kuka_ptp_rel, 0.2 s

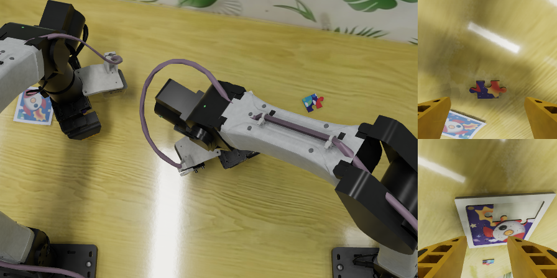R joints 58 113 80 -60 17 -58, 228 -39 41, 21 -18 -96, 89 45 11, 43. L joints -11 100 62 -53 1 55, 288 255 34, -1 0 -100, -91 -41 1, 84. Camera -6 -9 857, 27 2 -96, 1 -100 -2

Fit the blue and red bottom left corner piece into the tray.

R: PTP_REL {A1 -4.45, A2 -3.03, A3 -1.73, A4 0.06, A5 -1.65, A6 -4.63}
R: GRIP(43.5)
